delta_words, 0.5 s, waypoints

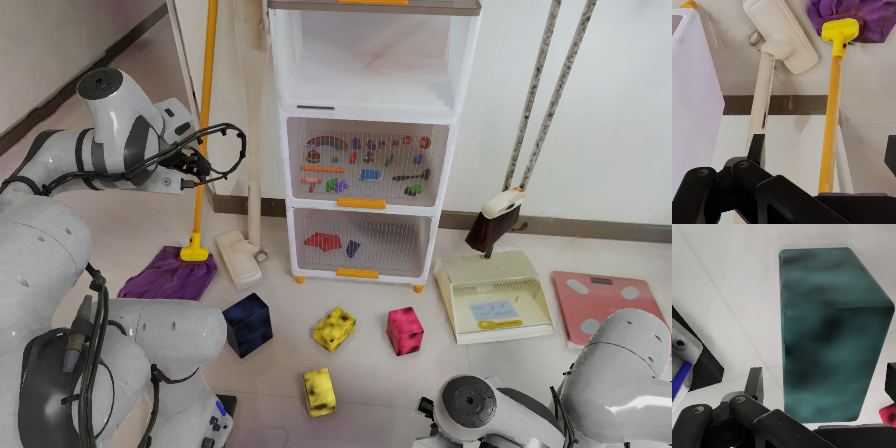R 241 904 411, 16 93 33, -90 0 44, 89. L -333 589 814, 5 87 49, -99 -1 12, 89. Camera 1002, 0 66 75, 100 -1 0

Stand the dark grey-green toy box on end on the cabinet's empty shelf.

R left 3 down 21 away 3 tipnear 1 ccw 1 close 40
